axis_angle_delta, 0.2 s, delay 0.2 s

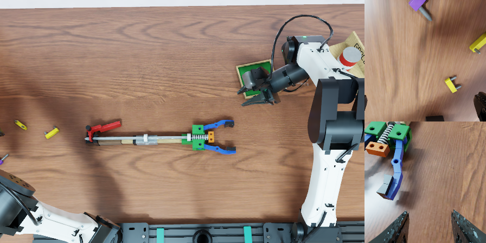R 385 -119 74, -20 80 -57, 96 26 3, 37. L 214 553 114, 15 -7 -99, 98 12 14, 93. Camera 22 31 905, 33 3 -94, 0 -100 -4

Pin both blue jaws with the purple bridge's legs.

right rotation: 0.14 -0.85 0.51 0.1; gripper: 3.8
left position: 0.4 9.5 -2.4; rotation: -0.24 -0.01 0.97 42.9; gripper: 9.4
